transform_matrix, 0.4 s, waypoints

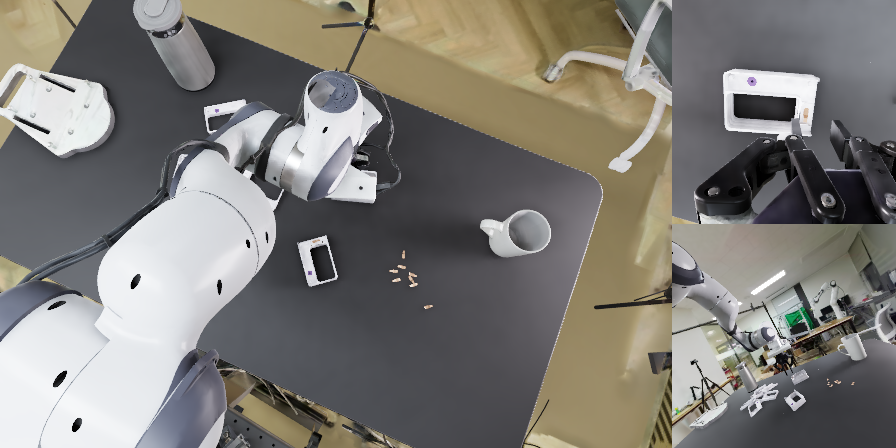R 658 -22 69, 0 0 -100, -44 90 0, 34. Camera 400 -163 964, 18 9 -98, 47 -88 0
matrix: -0.899 -0.437 0.001 0.658 -0.437 0.899 -0.003 -0.022 0.001 -0.003 -1.000 0.069; gripper: 0.034

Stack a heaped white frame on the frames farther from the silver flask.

matrix: -0.572 -0.820 0.005 0.606 -0.819 0.571 0.051 0.032 -0.045 0.025 -0.999 0.079; gripper: 0.044
